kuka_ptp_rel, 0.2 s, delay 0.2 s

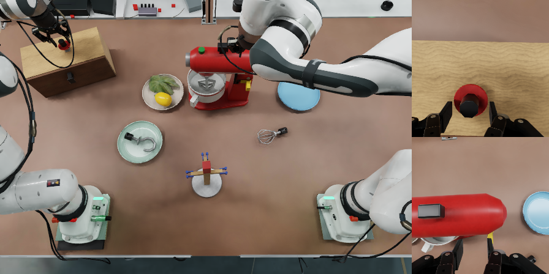R joints 55 0 -7 -107 -16 118 58, 451 -111 385, 31 -4 -95, -7 -100 2, 37. L joints 8 25 2 -95 0 120 -11, 662 652 210, 0 1 -100, 35 -94 -1, 55. Camera -106 22 1058, 36 1 -93, 0 -100 -1

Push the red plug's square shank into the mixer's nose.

R: PTP_REL {A1 -0.80, A2 2.26, A3 0.20, A4 3.40, A5 0.61, A6 -0.56, A7 -1.16}
R: GRIP(72.0)
L: PTP_REL {A1 -0.03, A2 -0.08, A3 0.05, A4 -0.19, A5 -0.02, A6 0.26, A7 0.23}
L: GRIP(11.9)
